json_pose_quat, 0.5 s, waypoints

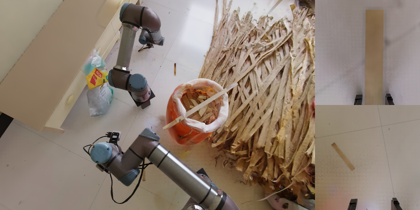R -299 66 572, 0 0 -100, -38 93 0, 46. L 360 900 13, 0 0 -100, 3 100 0, 32. Camera -113 -28 1490, 14 22 -97, 85 -53 0
{"right": {"position": [-0.299, 0.066, 0.572], "rotation": [0.001, 0.193, -0.981, 0.001], "gripper": 0.046}, "left": {"position": [0.360, 0.900, 0.013], "rotation": [0.001, -0.015, -1.000, -0.002], "gripper": 0.032}}

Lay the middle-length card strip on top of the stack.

{"left": {"rotation": [0.001, -0.010, -1.000, -0.002], "gripper": 0.000}}
